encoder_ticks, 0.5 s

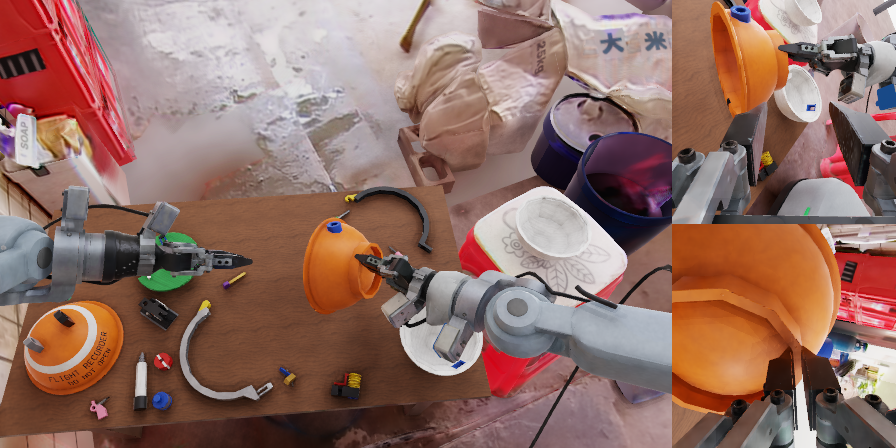R joints -156 -22 93 127 -23 -12 -3, 452 -39 641, 60 69 -41, 17 39 90, 6. L joints 88 47 -21 -106 -129 14 59, 411 155 752, 13 -87 -47, -53 -46 71, 40. Camera 103 31 1381, 50 -4 -87, -8 -100 0
278,1797,3107,3489,1786,1908,2015,6,3054,2578,1808,837,583,2204,2715,40

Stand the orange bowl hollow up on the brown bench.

261,1824,3027,3449,1808,1951,2210,0,3286,2604,1664,928,542,2172,2763,40
